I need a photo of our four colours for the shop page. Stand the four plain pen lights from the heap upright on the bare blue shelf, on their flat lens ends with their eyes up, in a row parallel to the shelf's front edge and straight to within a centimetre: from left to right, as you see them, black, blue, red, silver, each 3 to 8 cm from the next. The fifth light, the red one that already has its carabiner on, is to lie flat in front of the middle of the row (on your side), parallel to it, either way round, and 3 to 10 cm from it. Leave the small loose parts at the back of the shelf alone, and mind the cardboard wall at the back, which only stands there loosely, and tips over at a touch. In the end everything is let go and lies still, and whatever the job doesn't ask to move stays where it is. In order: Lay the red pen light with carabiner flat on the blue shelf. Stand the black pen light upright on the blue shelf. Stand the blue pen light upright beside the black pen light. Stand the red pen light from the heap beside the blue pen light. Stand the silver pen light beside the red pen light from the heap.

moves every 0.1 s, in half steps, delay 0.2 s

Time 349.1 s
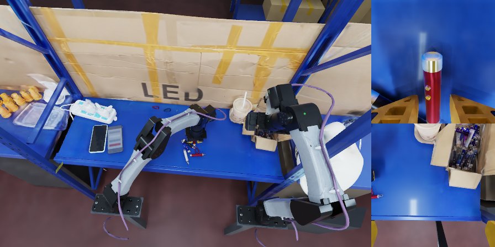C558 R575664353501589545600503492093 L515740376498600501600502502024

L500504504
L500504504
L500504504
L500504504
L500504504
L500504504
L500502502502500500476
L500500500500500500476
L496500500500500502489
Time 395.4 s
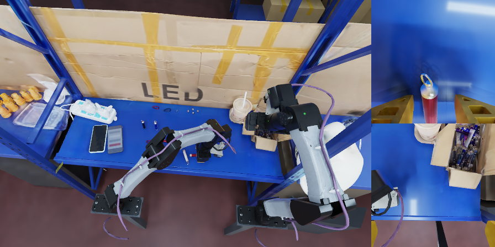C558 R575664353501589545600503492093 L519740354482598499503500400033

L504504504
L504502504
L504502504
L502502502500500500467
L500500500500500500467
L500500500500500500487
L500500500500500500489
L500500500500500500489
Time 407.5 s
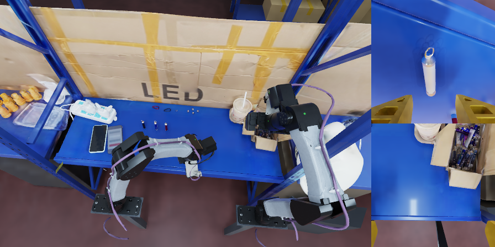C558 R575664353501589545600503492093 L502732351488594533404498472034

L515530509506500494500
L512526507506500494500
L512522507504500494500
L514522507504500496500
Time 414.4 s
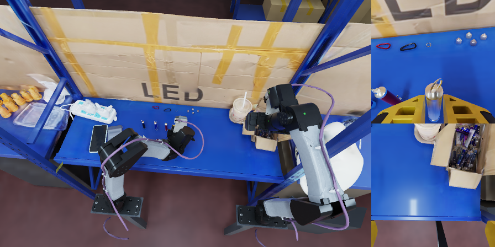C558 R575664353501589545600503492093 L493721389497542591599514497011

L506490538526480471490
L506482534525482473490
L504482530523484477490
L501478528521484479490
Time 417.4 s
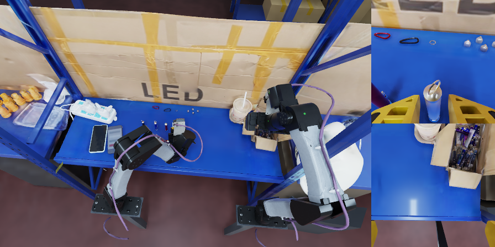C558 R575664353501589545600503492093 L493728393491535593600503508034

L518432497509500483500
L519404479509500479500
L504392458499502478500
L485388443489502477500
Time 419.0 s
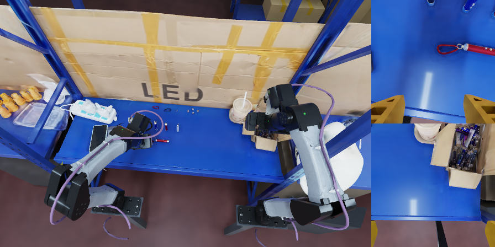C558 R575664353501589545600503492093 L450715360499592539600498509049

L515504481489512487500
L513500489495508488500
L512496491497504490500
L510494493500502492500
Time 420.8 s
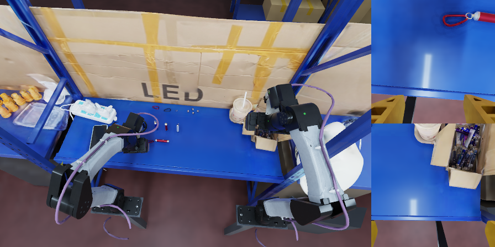C558 R575664353501589545600503492093 L448718354504596526600495503049

L506494496500500494500
L506494496500500494500
L506494496500500494500
L506494496500500494500
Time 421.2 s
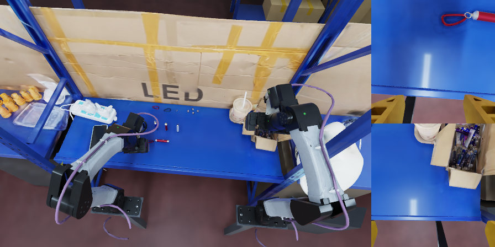C558 R575664353501589545600503492093 L449718354505596526600495502049

L506494496500500494500
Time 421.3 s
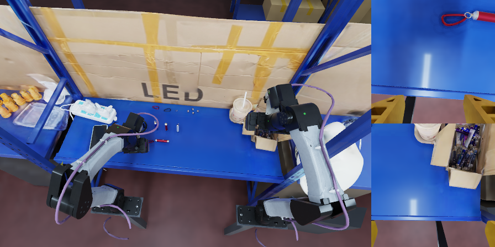C558 R575664353501589545600503492093 L449718354505596526600495502049

done
